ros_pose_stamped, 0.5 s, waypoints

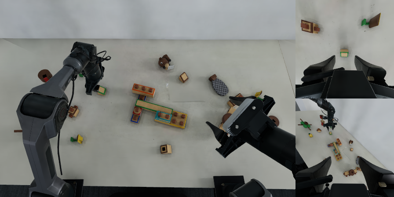R 185 -180 365, 66 41 -63, 68 -68 27, 77. L 423 221 75, 1 4 -100, 99 -15 1, 55. Camera 2 2 849, 42 1 -91, 1 -100 0
right_pose: {position: {x: 0.1846, y: -0.1798, z: 0.3655}, orientation: {x: -0.813, y: -0.396, z: -0.425, w: 0.043}}
right_gripper: {position: 0.0775}
left_pose: {position: {x: 0.4225, y: 0.2215, z: 0.0745}, orientation: {x: -0.758, y: -0.652, z: -0.017, w: 0.010}}
left_gripper: {position: 0.0548}

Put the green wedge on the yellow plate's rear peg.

right_pose: {position: {x: 0.1846, y: -0.1799, z: 0.3655}, orientation: {x: -0.813, y: -0.396, z: -0.425, w: 0.043}}
right_gripper: {position: 0.0773}
left_pose: {position: {x: 0.4193, y: 0.2167, z: 0.0264}, orientation: {x: -0.764, y: -0.646, z: 0.002, w: 0.000}}
left_gripper: {position: 0.0554}
